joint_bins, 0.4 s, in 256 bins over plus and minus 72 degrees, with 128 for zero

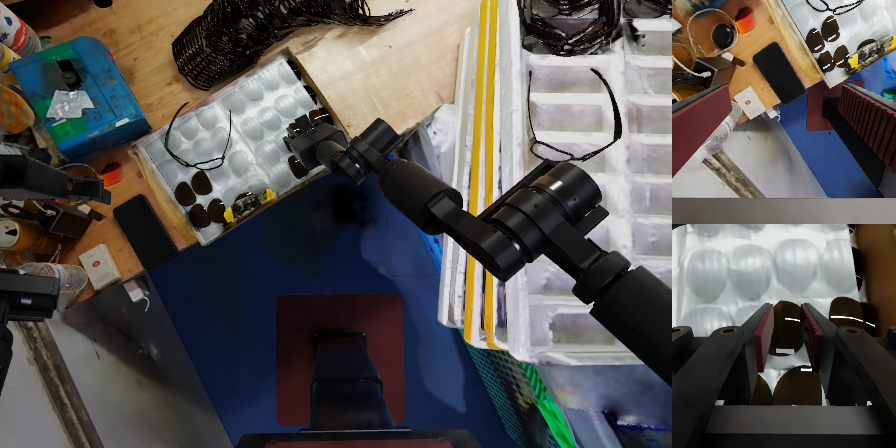R joints -15 108 97 19 -6 12 16, 570 102 38, 46 30 -84, 48 -87 -5, 25. L joints 50 73 -97 -114 -49 143 -49, 372 453 308, 0 -3 -100, -3 -100 3, 86. Camera 225 29 1141, 11 -1 -99, -2 -100 1

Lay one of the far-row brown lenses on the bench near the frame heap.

118 113 183 133 115 125 61 76 128 128 128 128 128 128 128 255
